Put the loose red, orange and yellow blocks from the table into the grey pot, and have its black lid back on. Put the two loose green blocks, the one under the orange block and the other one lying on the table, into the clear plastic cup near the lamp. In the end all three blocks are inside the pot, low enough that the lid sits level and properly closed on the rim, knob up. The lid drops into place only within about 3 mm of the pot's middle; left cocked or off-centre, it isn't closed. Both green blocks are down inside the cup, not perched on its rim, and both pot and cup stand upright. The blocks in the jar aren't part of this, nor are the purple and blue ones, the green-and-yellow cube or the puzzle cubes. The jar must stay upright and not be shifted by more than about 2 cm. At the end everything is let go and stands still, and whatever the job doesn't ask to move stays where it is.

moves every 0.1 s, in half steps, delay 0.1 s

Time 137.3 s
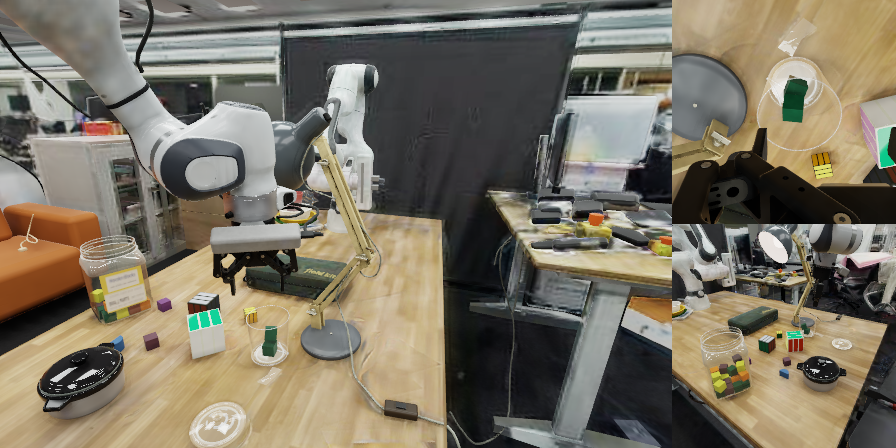C518 R463583392497599514402500481088e406446313

done
